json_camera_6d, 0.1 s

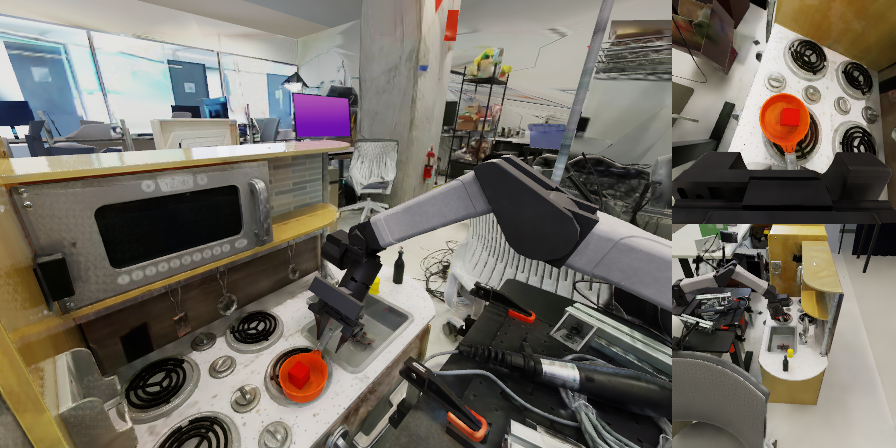R -13 242 561, -48 87 -4, -82 -44 37, 43. Camera 481, 2 -93 -36
{"arm": {"position": [-0.013, 0.242, 0.561], "rotation": [-0.307, -0.210, -0.928, -0.819, -0.438, 0.370], "gripper": 0.043}}

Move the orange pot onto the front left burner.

{"arm": {"position": [-0.020, 0.243, 0.560], "rotation": [-0.313, -0.188, -0.931, -0.823, -0.436, 0.365], "gripper": 0.043}}
